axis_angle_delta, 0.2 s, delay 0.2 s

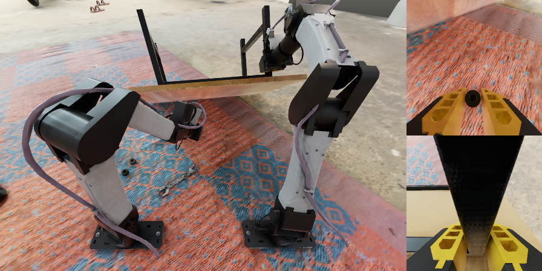R 530 -260 250, 58 8 -81, 14 -99 0, 21. L 400 30 38, 68 -31 -67, -41 -91 0, 23. Camera -83 3 546, 66 -1 -75, -1 -100 0

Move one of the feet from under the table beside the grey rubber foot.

right position: 0.0 0.0 0.0; rotation: -0.38 -0.67 0.63 0.1; gripper: 0.0
left position: -2.1 6.7 0.3; rotation: -0.03 0.00 1.00 13.4; gripper: 0.0
